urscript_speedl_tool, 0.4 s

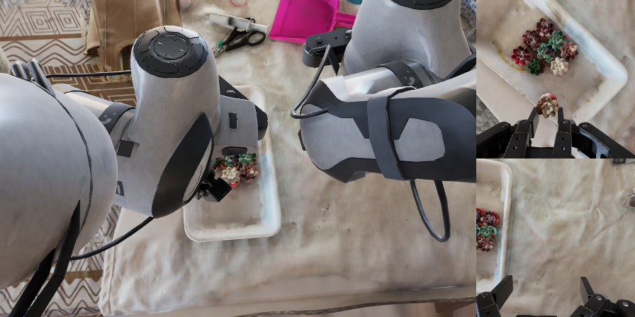R 174 733 343, 1 100 0, 97 -1 24, 88. L -51 771 295, 1 100 0, 73 -1 -69, 29. Camera 849, 2 92 40, 100 -2 0

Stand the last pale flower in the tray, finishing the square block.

speedl(in_tool([0.001, 0.000, -0.001, 0.00, 0.00, 0.00]), a=5) # right
rq_move(0) # right
speedl(in_tool([0.017, 0.004, 0.018, 0.00, -0.01, 0.00]), a=5) # left
rq_move(204) # left
